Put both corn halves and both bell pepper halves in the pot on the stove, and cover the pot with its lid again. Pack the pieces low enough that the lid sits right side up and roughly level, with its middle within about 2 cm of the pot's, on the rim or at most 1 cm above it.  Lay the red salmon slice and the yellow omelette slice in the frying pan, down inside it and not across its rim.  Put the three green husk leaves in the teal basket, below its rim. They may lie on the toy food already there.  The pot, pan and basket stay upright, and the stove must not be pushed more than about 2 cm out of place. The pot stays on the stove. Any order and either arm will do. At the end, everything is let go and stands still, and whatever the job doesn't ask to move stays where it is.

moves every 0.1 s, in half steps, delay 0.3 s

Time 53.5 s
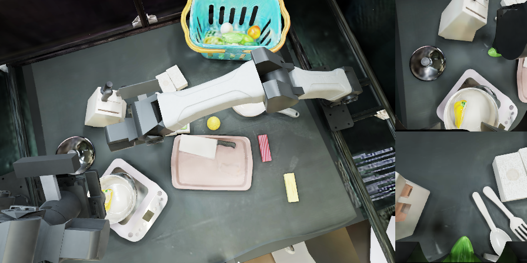C577 R468680292477586546595509531032 L441645245497588548600500507060

R493474497499500508490
R491456497498500512490
R491440495496500516490
R493410502497500520490
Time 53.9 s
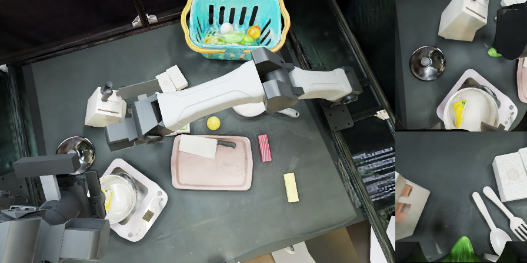C577 R468680292477586546595509531032 L441645245497588548600500507060

R495382507495502526490
R490382505495502526490
R495384513495496524490 L523506517502504501500
R507400522497492520490 L549514533504508500500
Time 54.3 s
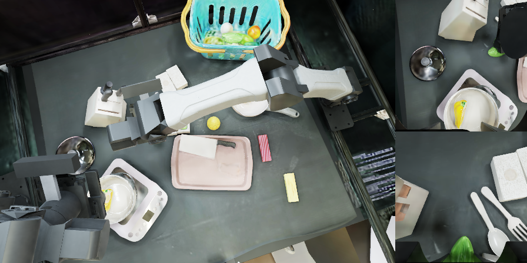C577 R469679293476586546595510531032 L441645245497588548600500507060

R523410530500488513490 L567518548506510500500
R519420524498488510490 L547512545508510501500
R522416527499480508490 L546510547510512502500
R529414532500474504490 L557510549511514500500
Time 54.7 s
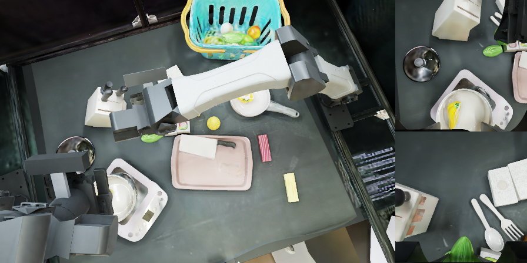C577 R470669295469584543593519531032 L446647247498588548600499506060

R537412537504470501490 L565514554513514500500
R538410542503466503490 L560516556513514505500
R542412543503464503490 L562516557513516505500
R542418541504464501490 L562514557512514502500
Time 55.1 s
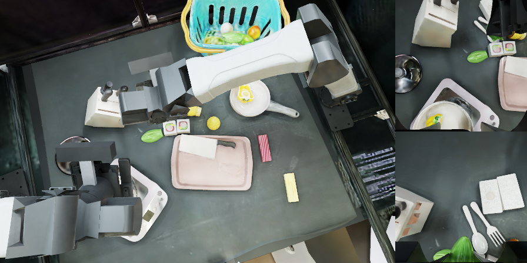C577 R474664299467585541591518536032 L455649252502587550600497501060

R542420541504464501490 L562514557512514502500
R545422540504462501490 L561514559511514504500
R544426538504462500490 L562514557512514502500
R544426542504462501490 L559516558511514504500
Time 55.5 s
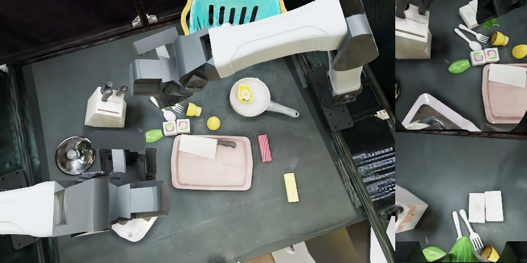C577 R482655307464586536585515550032 L468653260506584554600497494060

R548430543504462500490 L561518559513516505500
R552434543504462500490 L560516556512514502500
R554438544506462500490 L559518558513514505500
R559440543507460498490 L561518559513514505500
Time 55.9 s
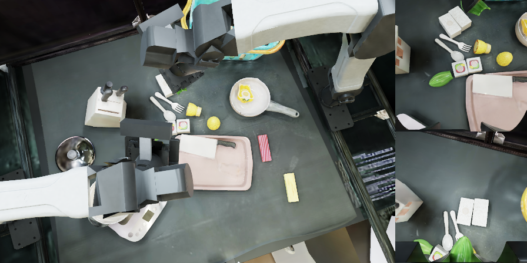C577 R489649315462587530577512563032 L479656267510582556599497487060

R557444542505462498490 L561518559511512504500
R559448548505460498490 L557518560511512504500
R564454552505458498490 L559518558511512504500
R559458543506460500490 L549516552509510503500
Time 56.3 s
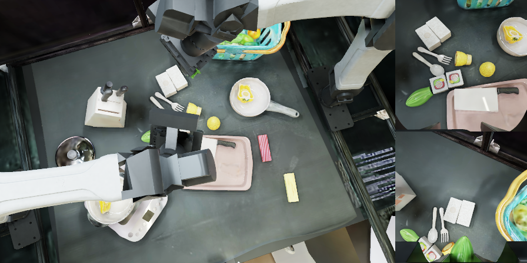C577 R495645321460588525568510573032 L489659273515580558598497480060

R559460543506460500490 L543516546509510503500
R562464546507458498490 L537514544509508503500
R557468542507462498490 L533512538507508503500
R557472547506460500490 L527512538507506503500
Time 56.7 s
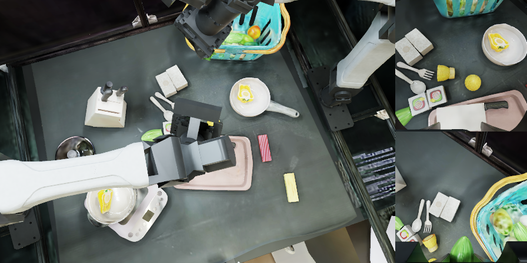C577 R505641332461590519555507583032 L501662280519578560596498473060

R562478546506456500490 L525512537506504502500
R557478542506460500490 L522512534506502502500
R556480544509458499490 L515512529
R558484545509456499490 L510512525504502501500
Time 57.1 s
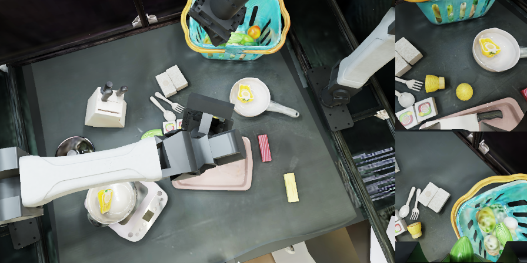C577 R514640340462592513542505591032 L507663284521576561595499469060

R555484542508460501490 L507510522
R555492546508460501490 L503508520
R555498546508456501490 L500510517
R551500540508460501490 L500510517
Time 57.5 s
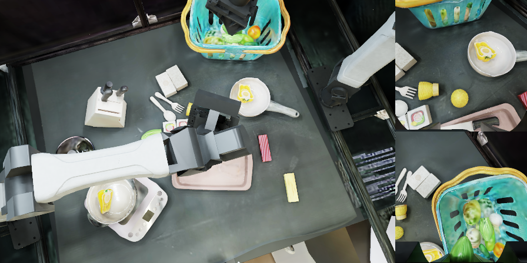C577 R524642348464593507528504596032 L510664286523575562594499467060

R542514535508466501490 L500510517
R535528532509470503490 L499508515
R529532530509476505490 L499504508
R521540523509482505490
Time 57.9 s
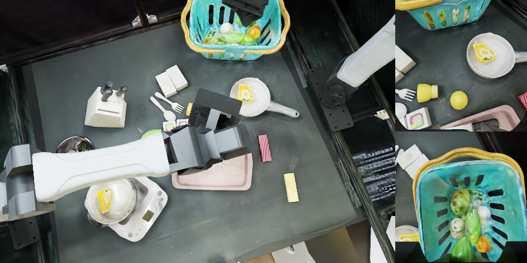C577 R532645356466594502515503599032 L510664287523575562594499466060

R509544516508488507490 L503496499
R505540508509490505490
R504534506507494505490
R500528506505496504490
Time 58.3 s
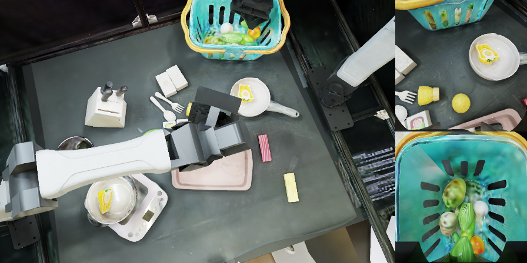C577 R538656360467594499504503600032 L510666289522575562594500467060

R500522506505496504490
R498512506506496502490
R500512504
R498512506
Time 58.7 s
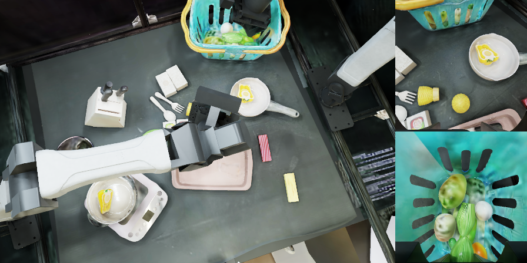C577 R538664360466594499502502600032 L510665289522575562594500467060

R498512506
R498512506
R498508506
R498508506
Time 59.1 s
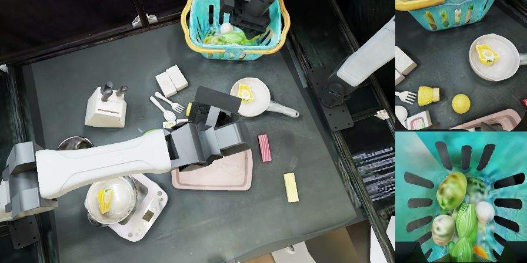C577 R538667360465594500502501600032 L510665289522575563594500467060

R498508506
R497506507
R498500506
R497494507
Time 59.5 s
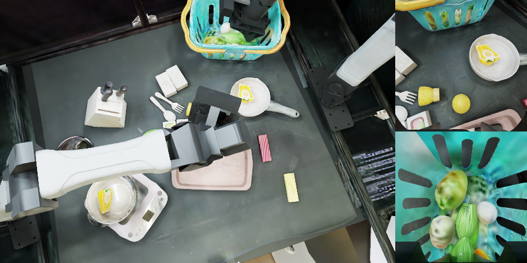C577 R539670360465594499502502600032 L510665289522575563594500467060

R497494507
R497494507
R497494507
R498494506
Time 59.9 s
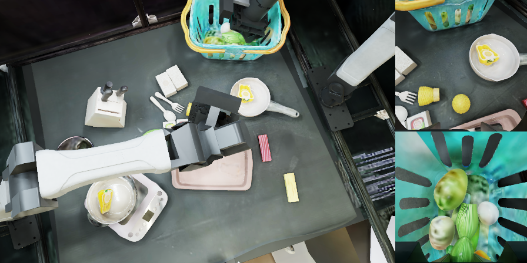C577 R539671360466594499502502600032 L510665289522575563594500467060

R498494506
R498494506
R498494506
R499494504
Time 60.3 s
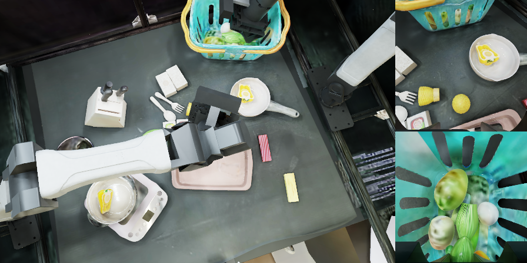C577 R539671360465594499501501600032 L510665289522575563594500467060

R499494504
R497494503
R497494503
R497494503
R497494503
R497494503
R497494503
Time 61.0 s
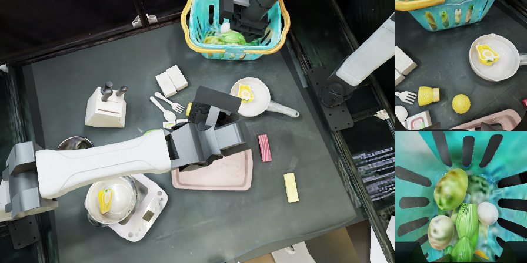C577 R539671361466594499501501600032 L510665289522575563594500467060

R497494503
R496494500
R496494500
R497494503
R497496503
R497496501
R497496501
R497498501
hold
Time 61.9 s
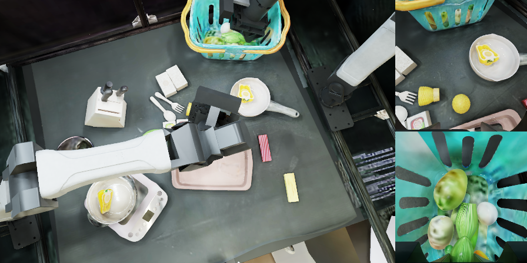C577 R539671361466594500501500600032 L510665289522575563594500467060

hold
hold
R500500500498500499514
R500500500500500500514
R500486500499500502510 L505514515
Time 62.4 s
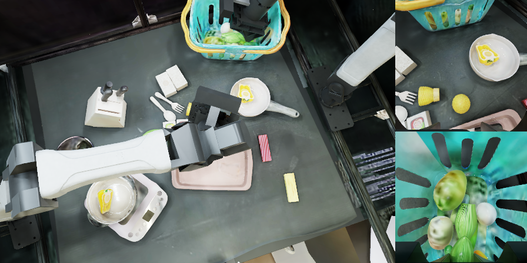C577 R538670361465594500501500600032 L510665289522575563594500467060

R503474499 L509526527
R503450499 L512538532
R501434498 L506552534
R500422500 L501558526497500507500
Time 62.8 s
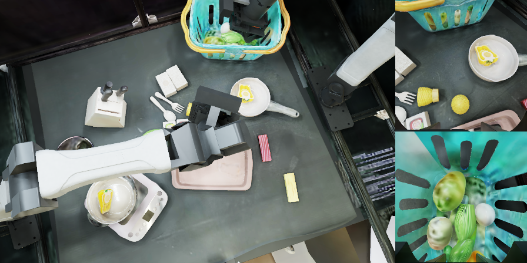C577 R538670361465594501501500600044 L510665289522575563594499467060

R500418500 L502556518497502507500
R500432500 L503544510496502505500
R500438500 L504538506
R503446497 L502534505
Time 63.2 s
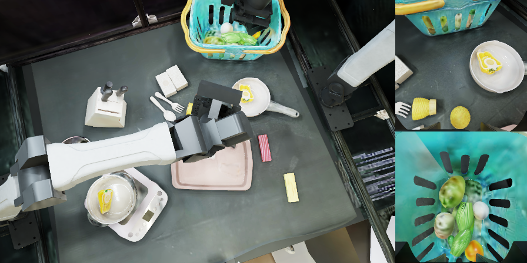C577 R538658361465594500501500600044 L512669294522573564595499468060

R503450497 L502534505
R501464498 L500534504
R503472497 L499536504496502505500
R504478495 L499536502
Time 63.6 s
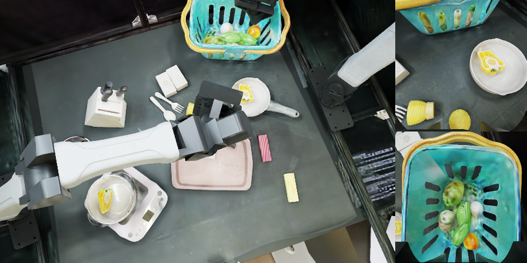C577 R538647361464593501501499600044 L513672296523573564595499468060

R504478495 L499534502
R503482497 L497534501496502505500
R503486497 L497534503496502505500
R504488495 L495536502496502505500
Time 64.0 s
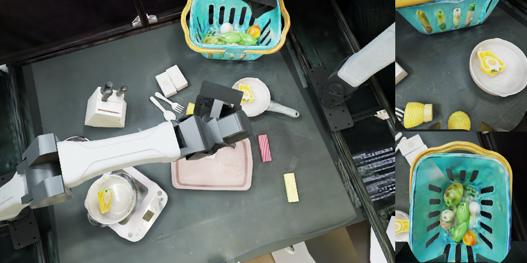C577 R538641362464593502501499600044 L513673296523573564595499468060

R504488495495500496500 L494538500496502505500
R504492495495500496500 L492540499495502507500
L486542497495500509500
R503508497495500496500 L486542497495500509500
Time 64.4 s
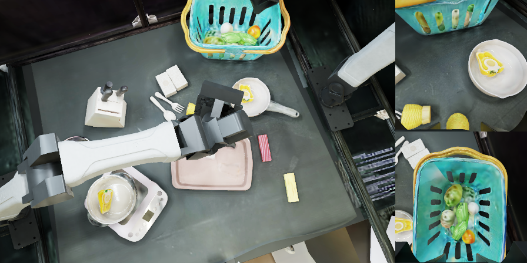C577 R538638362463593502501498600044 L514673296524573565595498468060

R503510497494500493500 L486542497495500509500
R504510495494500493500 L486542497495502509500
R501510498 L486538497495502509500
R500510500 L488530498495500507500
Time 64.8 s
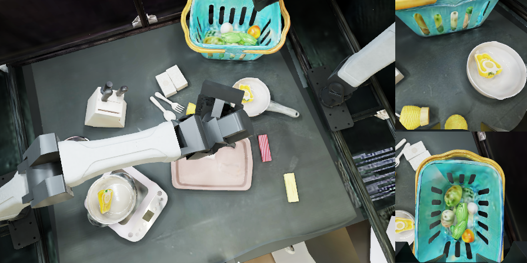C577 R538636361463593502501498600044 L515673297525572565594497467060

R501508498 L491518497
R500504500 L494508498
L496500499
hold
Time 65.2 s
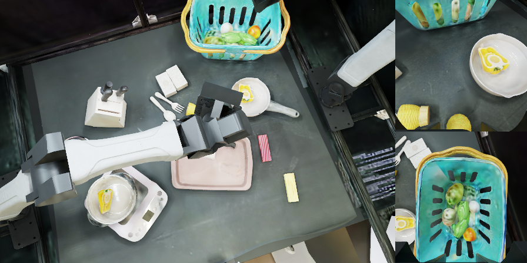C577 R538637361465594501501500600044 L513678297523574563594499467060

hold
hold
hold
hold
R500500500499500502513 L500496500500500500493
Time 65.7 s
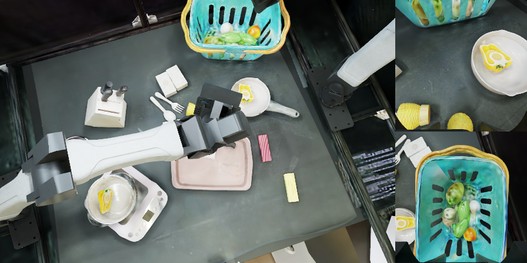C577 R538637361465594500501500600044 L513678297522574563594500467060

R500500500499500502513 L500496500500500500493
R500498500500500500505 L502496501501500498487
R500500500 L504496501501500498487
L502496501501500498487
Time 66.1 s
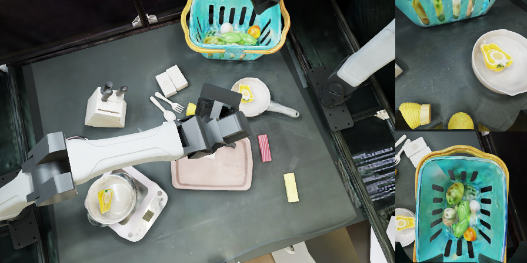C577 R538637361465594500501500600055 L513679296521575563594500467052

L504496500501500498487
L502496501501500498487
L502496501501500498487
L502496501501500498487
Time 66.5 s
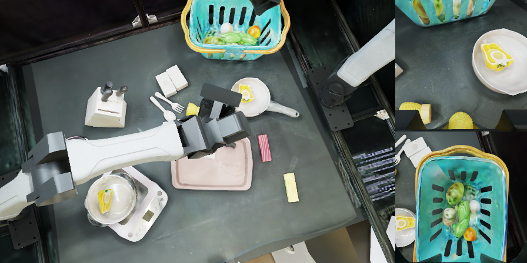C577 R538637361465594500501500600057 L512679296521575563594501467034

L502496501500500500493
L500496500500500500493
L502496501500500500493
L502496501
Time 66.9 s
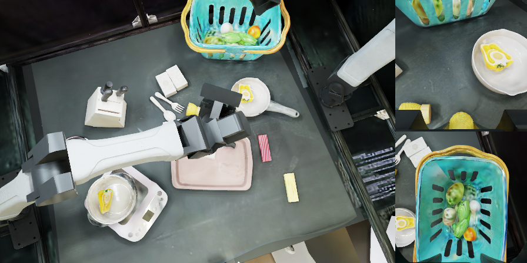C577 R538637361465594500501500600057 L513679296522575563594500467032

L502496501
L502496501
L502496501
L502496501
L504496501
L504496501
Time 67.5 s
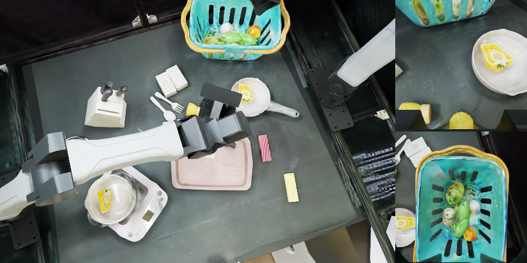C577 R538637361465594500501500600057 L513679296522575563594500467032

L506496502
L506496502
L504498501
hold
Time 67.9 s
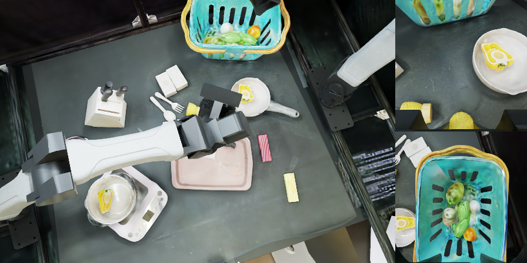C577 R538637361465594500501500600057 L512679296521575563594501467032

L500504500
hold
hold
hold
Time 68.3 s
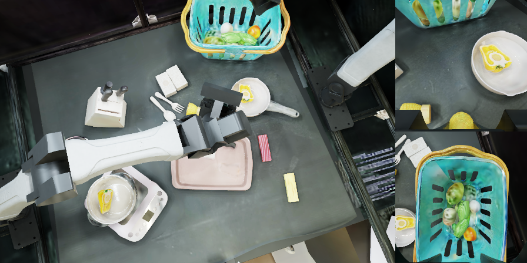C577 R538637361465594500501500600057 L513678297522575563594500467032

R484496481499498504500 L500494500
R467492462500496506500 L500482500
R451492443499494508500 L502468501
R439490428498492510500 L506458502
R445490430498494510500 L506458502
R447492431498496510500 L500450496501500496490
R445496430498496512500 L490442488501500496490
R446498427498496512500 L484424481
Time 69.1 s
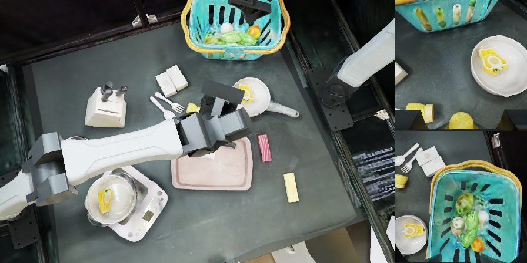C577 R531637354462593498496500600057 L513673297521575563594501467032

R449506425497498509500 L469412469501502492490
R453514425497498507500 L458398459500504489490
R457522426497498503500 L447398448498506489490
R461534428497498501500 L444416439495508490490
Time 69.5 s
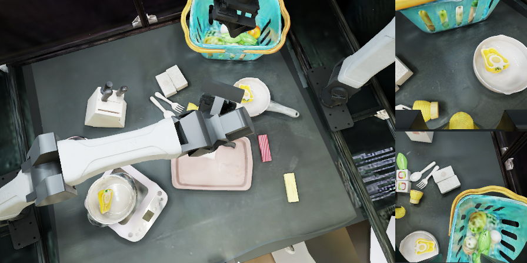C577 R520635343455589496490500600057 L510671296519576562594504467032

R458542429497498501500 L438440432494508493490
R459548432498498499500 L434458431493510497490
R463552433499498497500 L431464432493508497490
R462554435498498499500 L431460432493508497490
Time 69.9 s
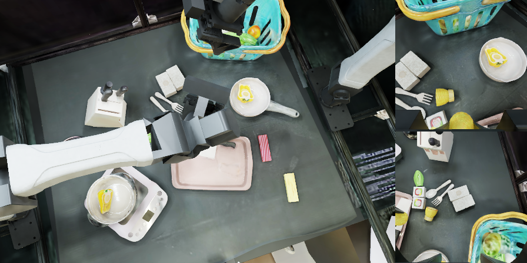C577 R509635332448585492485500599057 L502659290522576561594501465032

R464554436498498499500 L431456434493508495490
R466558436498496499500 L429456433493508495490
R466562436498496499500 L424460434493508497490
R468564437501496498500 L423466433492508499490
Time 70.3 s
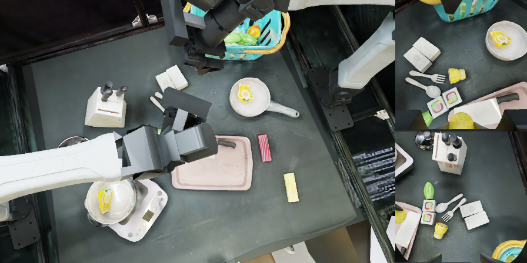C577 R501639322444582489482501598057 L492657282522579557592502461032

R470568438501496498500 L422472435492508499490
R470570438501496498500 L420478434492508499490
R471572440501496498500 L420480434492506499490
R476572444501496498500 L418486433492506499490
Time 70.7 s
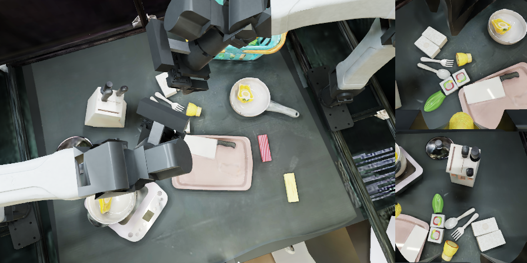C577 R490646311440579485477501597057 L480652273524581553590501457032

R481570448501496498500 L420492434492506499490
R485564454501498498500 L422496439491506501490
R488564457501498498500 L430502446491506501490
R491562460503498497500 L440506454494504500490
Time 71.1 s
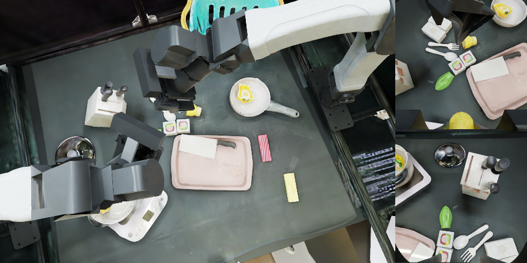C577 R482653302437575481473501596057 L468649263525583549588501453032

R496560464504498495500 L446508461494502500490
R505550474504498495500 L458506469
R506540479 L462506475496500500490
R504534482 L464508476
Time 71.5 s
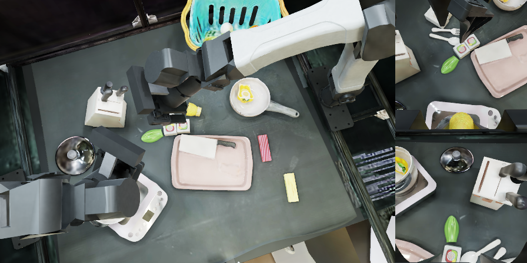C577 R477660296435573479470501595057 L460650256526585546586501450032

R504536482501500496500 L464510476496502500490
R505536481 L466508477
R504530482 L467506479
R507528481 L467508479498502499490
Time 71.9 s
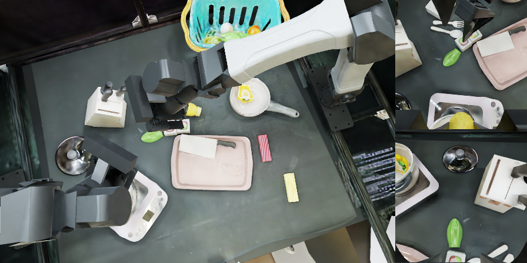C577 R475662294435573479469500595057 L456651254526586545586501449032

R506528483503498497500 L468508482
R506524485 L471508485497502501490
R507520488 L477506487
R509518488 L478504490
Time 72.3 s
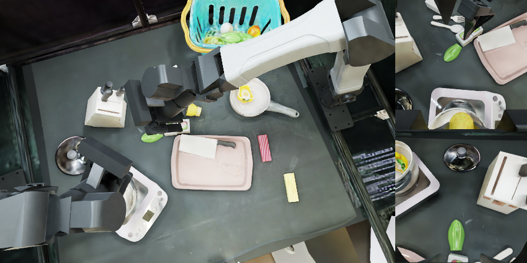C577 R474665292435573478469501595057 L454652252526586543586500448032

R511518489 L478502490
R511518489 L480502490
R509518493 L480502490
R510518497 L480502490
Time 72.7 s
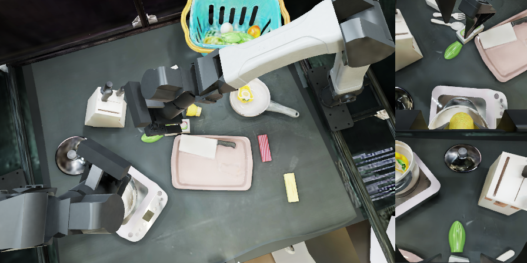C577 R474666291435573478468500595057 L453652251525587543586501448032

R507514503 L486500493
R506508502 L493500495
L496502499
L496502499
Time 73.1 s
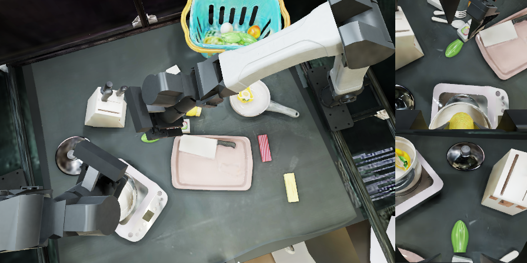C577 R474667290436573478468499595057 L451653250526587542585500448032

hold
hold
hold
hold
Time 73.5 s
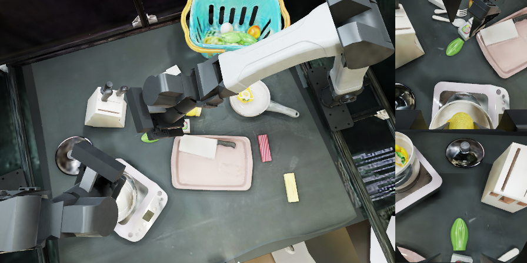C577 R475668290436574479468499595057 L450653250526587542585500448032

hold
R487510495 L501510503
R476522491 L502518505
R470530489 L504530506
R466526487 L507534505
R460508487498502506500 L504538506
R454494487498502510500 L502538505
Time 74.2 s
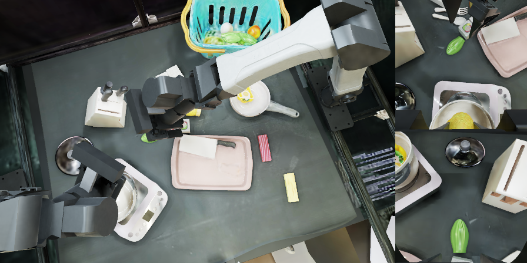C577 R474670290436574479468499595057 L450654250525587542585500448032

R459494491498502510500 L502538505
R464498493499500508500 L502536505
R472496496500500506500 L500530506
R472494496500500506500 L500530506500498506490
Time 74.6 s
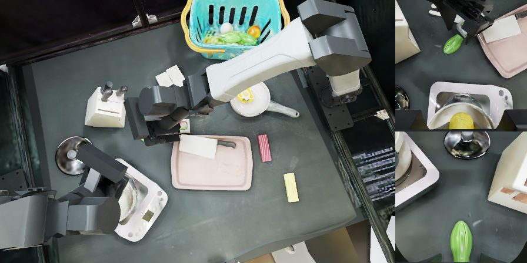C577 R472678288438576479468500595057 L451659250527586542585498448032

R470492495499500508500 L502530505
R472488496499500508500 L502526505
R474492495500500506500 L502526505
R476496495 L502526505
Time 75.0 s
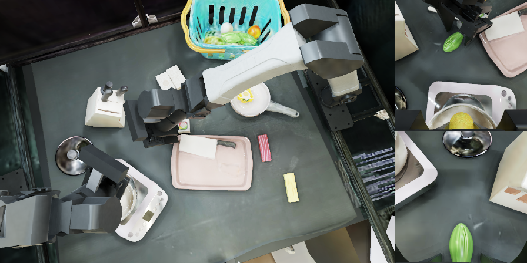C577 R471681288438576479468500595057 L451662250527587542585498448032

R476498495 L502526505
R478500496 L500524504
R480500497 L500520504
R482500497 L502518505
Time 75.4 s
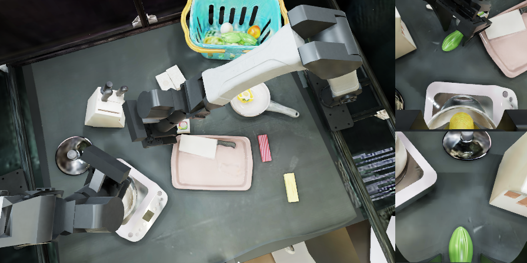C577 R470681288437575479468500595057 L451664250527587542585498448032

R482500497 L502516505
R482500497 L502514505
R482500497 L502514505
R488500498 L502514505
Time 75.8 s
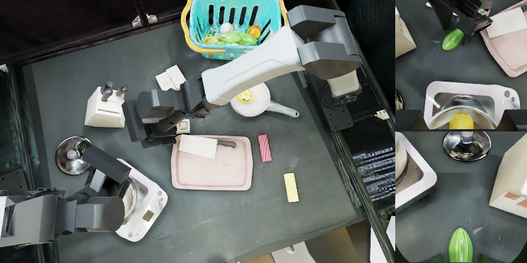C577 R469681288436574479468500595057 L450665250527587542585499448032

R494500500 L500512504
L500506504
L501502503
hold
